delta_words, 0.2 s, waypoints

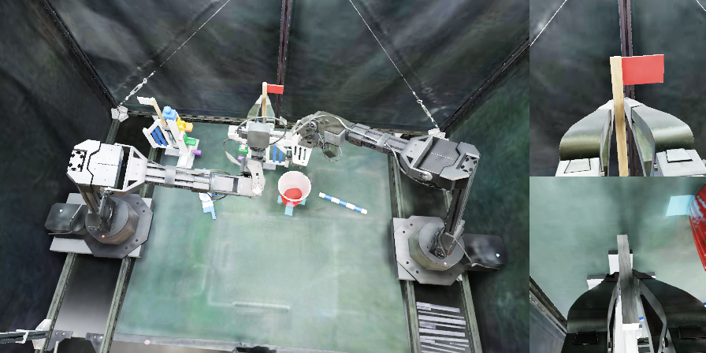R 91 897 481, -25 97 4, -15 0 -99, 12. L 7 611 488, 12 -25 96, 99 0 -12, 10. Camera 984, 1 91 42, 100 -1 0

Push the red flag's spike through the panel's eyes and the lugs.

R up 1 away 2 tipaway 0 close 12 L right 1 down 21 near 1 tipaway 0 close 10
